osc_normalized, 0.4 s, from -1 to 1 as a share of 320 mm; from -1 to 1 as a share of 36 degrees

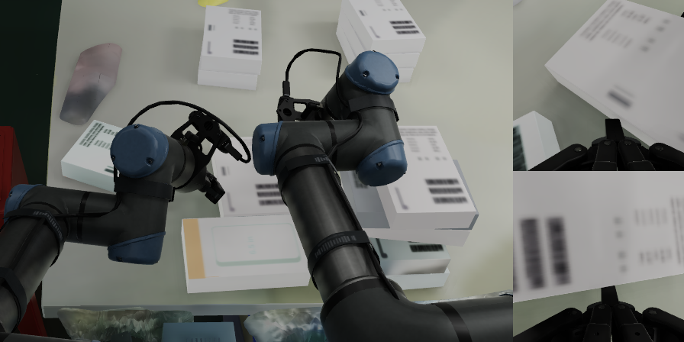R 914 -264 36, 26 24 -94, 97 -7 25, 0. L 902 -110 28, 55 -41 -73, -73 -66 -18, 1. Camera 6 0 924, 71 -15 -69, -11 -99 11

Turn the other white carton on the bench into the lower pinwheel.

[0.002, -0.019, 0.064, 0.000, 0.000, 0.000, 1.00, -0.002, 0.019, 0.060, 0.000, 0.000, 0.000, 0.99]
